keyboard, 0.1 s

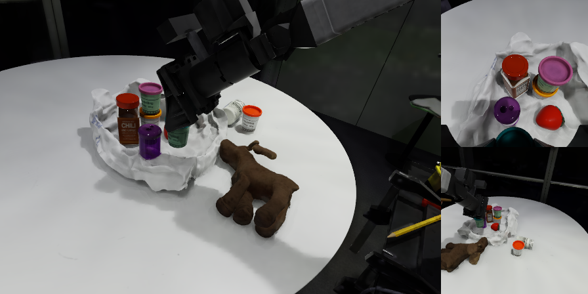R -44 266 454, -70 65 29, 38 0 93, 47. Camera 360, 8 56 82, 99 -14 0

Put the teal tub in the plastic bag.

> f4 x44
